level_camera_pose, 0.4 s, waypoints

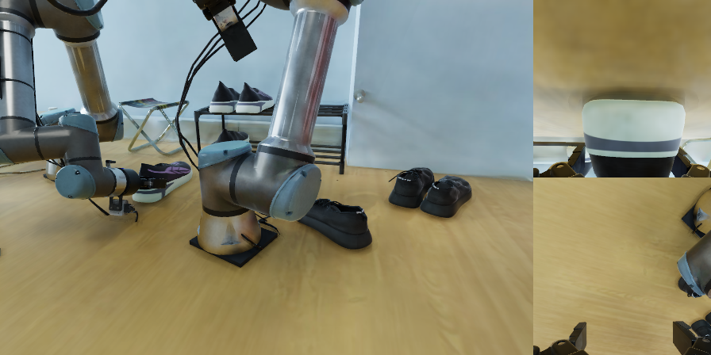R -20 5 340, 49 87 4, -7 0 100, 88. L -362 381 914, 20 37 91, -98 0 22, 87. Camera 426, 0 38 93, 100 1 0
R495501335549587504493500600088 L409595479520537591402500522087

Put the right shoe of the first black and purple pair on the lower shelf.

R495501335549587503493500600088 L410596482520537591402500522084
